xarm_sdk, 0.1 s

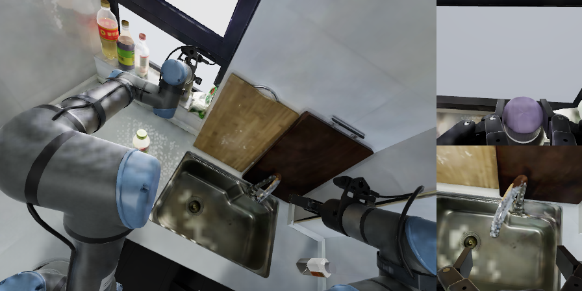R 377 -338 258, 45 0 -89, -1 -100 0, 88. L 858 161 149, 82 -6 -57, -8 -100 -1, 39. Camera 141 74 695, 58 -19 -79, 20 -91 37
right.set_servo_cartesian([376.5, -338.4, 258.4, -179.7, -26.7, -0.8])
right.set_gripper_position(850)
left.set_servo_cartesian([858.2, 160.8, 148.6, -179.5, -55.3, -5.1])
left.set_gripper_position(378)

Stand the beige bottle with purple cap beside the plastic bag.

right.set_servo_cartesian([370.1, -361.2, 264.7, -179.7, -26.7, -3.1])
left.set_servo_cartesian([856.4, 160.8, 147.6, -179.6, -54.7, -5.6])
left.set_gripper_position(569)
